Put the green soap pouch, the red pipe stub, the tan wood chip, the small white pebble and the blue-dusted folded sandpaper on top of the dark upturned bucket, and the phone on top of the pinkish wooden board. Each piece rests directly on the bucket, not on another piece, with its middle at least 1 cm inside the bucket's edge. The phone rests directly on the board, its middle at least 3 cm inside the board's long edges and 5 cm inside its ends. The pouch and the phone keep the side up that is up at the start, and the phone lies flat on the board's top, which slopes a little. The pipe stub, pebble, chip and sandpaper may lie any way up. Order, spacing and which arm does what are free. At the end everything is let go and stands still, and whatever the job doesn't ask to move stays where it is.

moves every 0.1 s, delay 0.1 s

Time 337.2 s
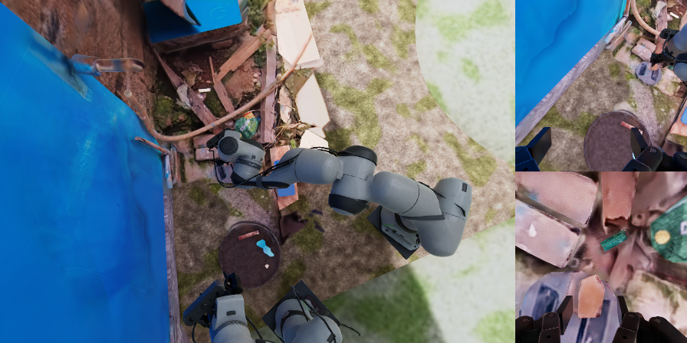C582 R467852318492599507581502558054e572731278 L467734203470588536574497568088e579688104

R490513503501498503500
R490513503501498503500
R491511503501498502500
R491508503501498502500
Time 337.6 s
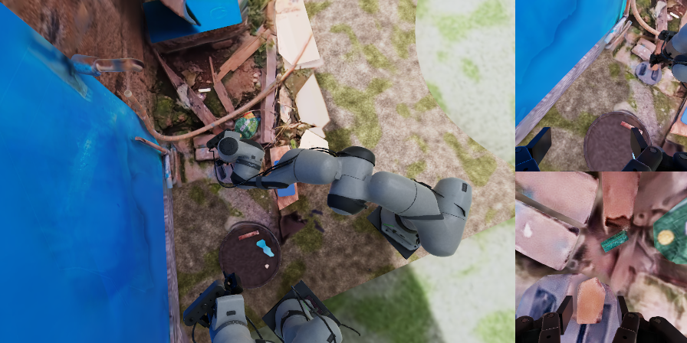C582 R467855318492599507582502558054e572734278 L467734203470588536574497568088e579688104

R491505503501498502500
R492503502501498502500
R494502502501498502500
R495502501
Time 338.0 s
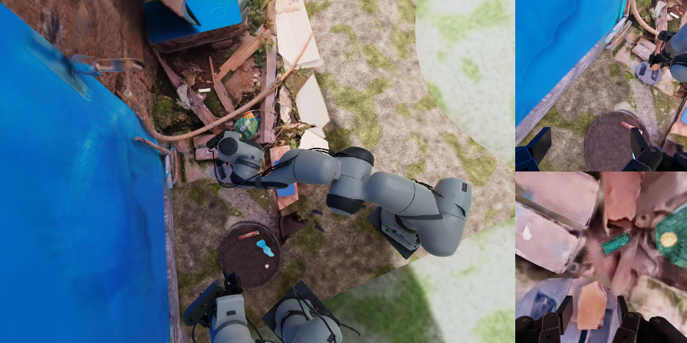C582 R466855318492599507582503558054e572735278 L467734203470588536574497568088e579688104

R495502501
R495502501
R495502501
R495502501
R495502501
R495502501
R495502501
R496502501
R498502501
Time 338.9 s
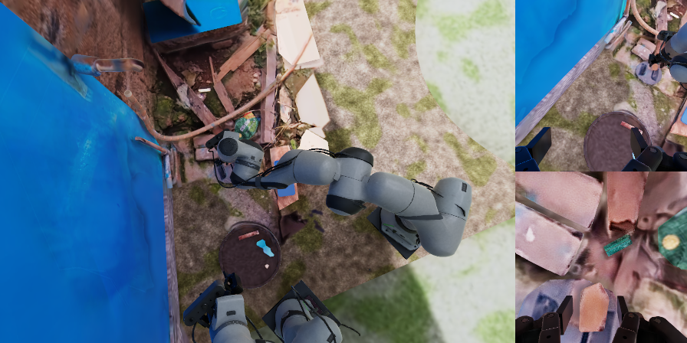C582 R465856318491599508581503559054e571736278 L467734203470588536574497568088e579688104

hold
hold
hold
hold
R499500500500500500460
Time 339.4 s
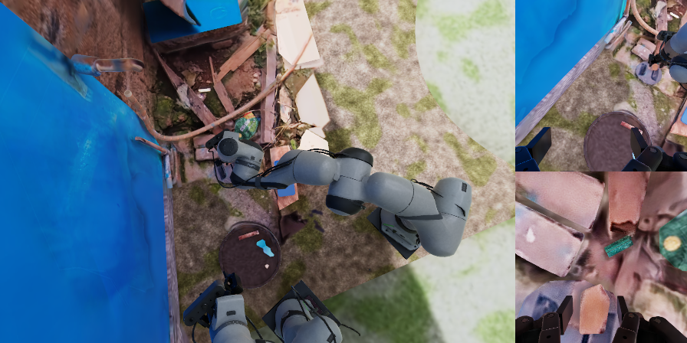C582 R465856318490599508581503559054e571737278 L467734203470588536574497568088e579688104

R499500500500500500460
R500500500500500500460
R500500500500500500461
R500500500500500500468
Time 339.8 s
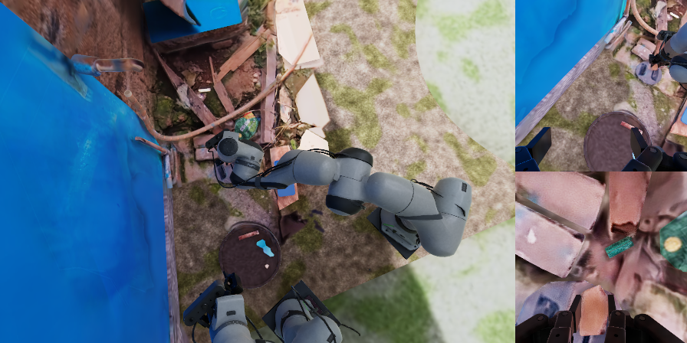C582 R465856319490599508580503559032e571737278 L467734203470588536574497568088e579688104

R500500500500500500468
R500500500500500500468
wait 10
R503478497
R504456495
R507442480500495500490
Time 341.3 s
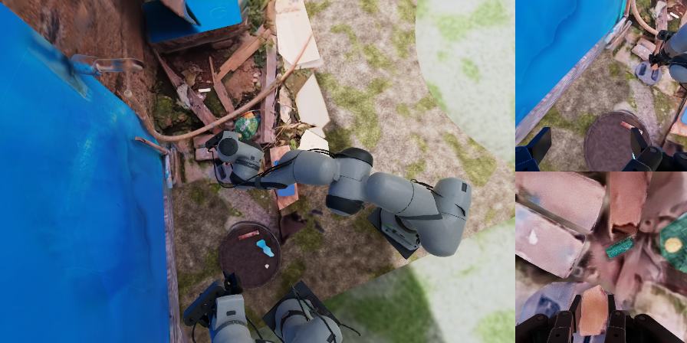C582 R463854319489599508580504559032e572734277 L467734203470588536574497568088e579688104

R513434464500491499490
R518446450500488498490
R522462442500486498490
R523476441500485498490
